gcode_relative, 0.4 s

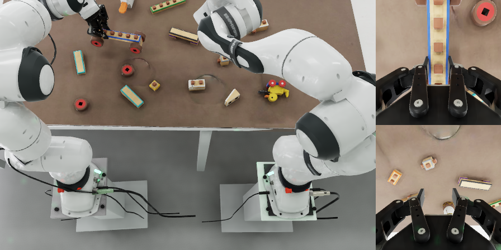R 458 -127 193, 22 -5 -97, 18 98 -1, 55. L 527 310 95, -4 -25 -97, -98 20 -1, 32. Camera -275 -21 1153, 36 0 -93, 1 -100 0

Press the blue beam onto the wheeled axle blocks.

T1 G91 G1 X0.0 Y0.0 Z0.0 A0.0 B0.0 C0.0 S56.0
T2 G91 G1 X-7.8 Y-54.1 Z-6.9 A0.3 B0.0 C-0.2 S0.0
